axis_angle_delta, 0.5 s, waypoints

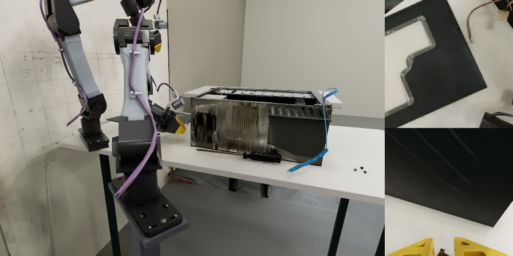R 267 44 47, 67 -51 -53, -61 -80 -1, 9. L 272 272 326, 47 0 -88, -2 -100 -1, 93. Camera -134 -599 289, 54 78 -30, 82 -57 0

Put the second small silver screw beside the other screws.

right position: -3.9 -2.0 5.5; rotation: 0.68 0.44 0.58 19.5; gripper: 0.5
left position: 0.0 0.0 0.0
